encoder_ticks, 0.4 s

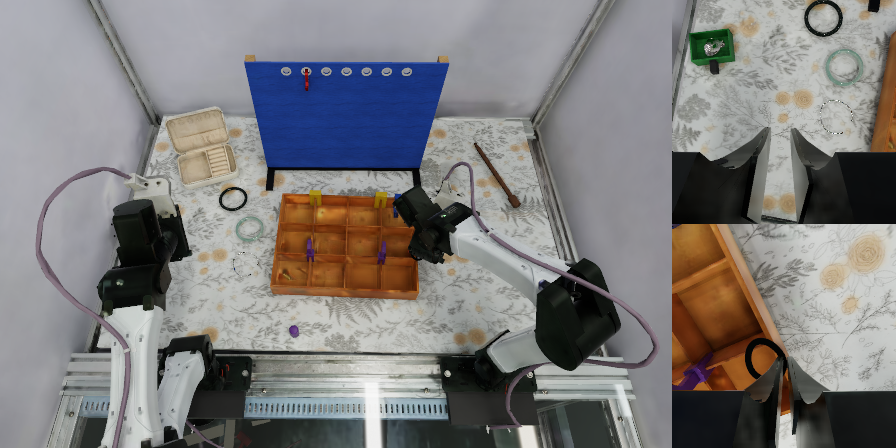R joints 35 83 56 -48 25 56, 257 -181 97, 44 -20 -87, -43 -90 -1, 5. L joints 7 41 50 -45 0 0, 227 344 226, 80 14 -59, 16 -99 -2, 18. Camera -176 25 981, 50 0 -87, 0 -100 0
2441,2998,2688,1505,2330,2688,5,2133,2518,2613,1538,2046,2052,18

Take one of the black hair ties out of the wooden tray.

2313,3016,2687,1517,2340,2692,0,2133,2518,2613,1538,2046,2052,19
